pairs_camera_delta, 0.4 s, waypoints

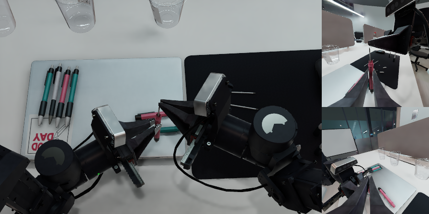R 10 -2 756, -88 -40 24, 47 -72 51, 3. L -13 33 809, 86 -48 18, 51 74 -45, 9. Camera 849, -2 -44 -90

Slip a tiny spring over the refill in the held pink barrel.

R: position x=+0 y=-5 z=-6 rotation rx=+1.3 ry=-0.6 rz=+0.5 grip=-3 | L: position x=+0 y=+0 z=+0 rotation rx=+0.0 ry=+0.1 rz=+0.1 grip=-9
